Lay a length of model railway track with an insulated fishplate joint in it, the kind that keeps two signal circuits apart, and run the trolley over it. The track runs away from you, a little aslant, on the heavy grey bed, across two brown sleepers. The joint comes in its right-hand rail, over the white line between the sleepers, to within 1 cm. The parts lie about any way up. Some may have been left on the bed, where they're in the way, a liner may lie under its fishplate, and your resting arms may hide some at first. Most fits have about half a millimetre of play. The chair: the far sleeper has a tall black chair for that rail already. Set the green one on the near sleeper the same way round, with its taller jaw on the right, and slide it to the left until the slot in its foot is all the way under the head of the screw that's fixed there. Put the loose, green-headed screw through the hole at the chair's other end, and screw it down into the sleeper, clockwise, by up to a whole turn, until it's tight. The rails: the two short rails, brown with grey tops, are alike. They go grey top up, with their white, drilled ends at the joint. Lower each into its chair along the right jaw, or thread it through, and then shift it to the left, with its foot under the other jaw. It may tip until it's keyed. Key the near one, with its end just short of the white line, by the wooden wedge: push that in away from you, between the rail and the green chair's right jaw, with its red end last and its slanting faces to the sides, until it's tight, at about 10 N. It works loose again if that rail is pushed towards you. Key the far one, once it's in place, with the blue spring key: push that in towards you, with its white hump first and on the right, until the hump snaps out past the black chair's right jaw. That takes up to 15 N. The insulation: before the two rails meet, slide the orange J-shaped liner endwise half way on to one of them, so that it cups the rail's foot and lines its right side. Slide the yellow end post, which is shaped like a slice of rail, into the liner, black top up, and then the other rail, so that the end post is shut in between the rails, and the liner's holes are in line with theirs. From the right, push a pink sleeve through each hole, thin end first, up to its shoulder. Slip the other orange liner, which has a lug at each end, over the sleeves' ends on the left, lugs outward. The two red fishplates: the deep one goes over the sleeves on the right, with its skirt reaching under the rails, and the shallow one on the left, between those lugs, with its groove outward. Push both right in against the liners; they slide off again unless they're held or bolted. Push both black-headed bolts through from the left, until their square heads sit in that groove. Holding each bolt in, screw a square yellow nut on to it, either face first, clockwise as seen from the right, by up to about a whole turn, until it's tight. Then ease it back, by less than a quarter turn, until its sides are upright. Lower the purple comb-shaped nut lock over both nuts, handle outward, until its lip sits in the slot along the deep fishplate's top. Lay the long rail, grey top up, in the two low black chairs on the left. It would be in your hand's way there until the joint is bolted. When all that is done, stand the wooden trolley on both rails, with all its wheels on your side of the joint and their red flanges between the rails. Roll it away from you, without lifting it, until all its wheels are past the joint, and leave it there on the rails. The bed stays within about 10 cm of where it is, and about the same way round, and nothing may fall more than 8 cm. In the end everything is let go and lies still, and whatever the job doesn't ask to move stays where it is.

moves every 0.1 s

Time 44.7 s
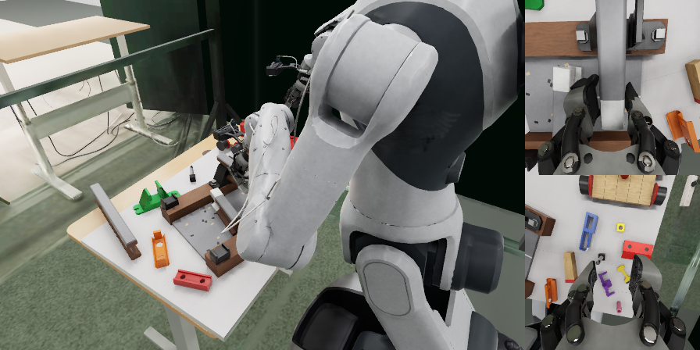C536 R521628518456588517538501593045e613531525 L485650451467587537575500566031e507603349

R485528491498504495500
R482531491498505495500
R483528492498505495500
R483528491498505495500
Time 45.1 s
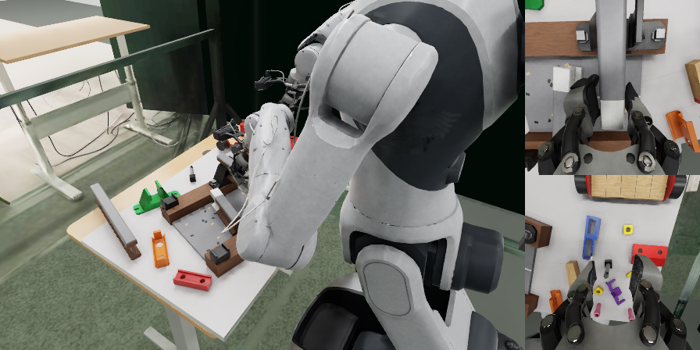C536 R514639515463591517546502589046e597534526 L485650451467587537575500566031e507603349

R481529492498506495500
R483527491498505495500
R483528491498505495500
R482528492498505496500
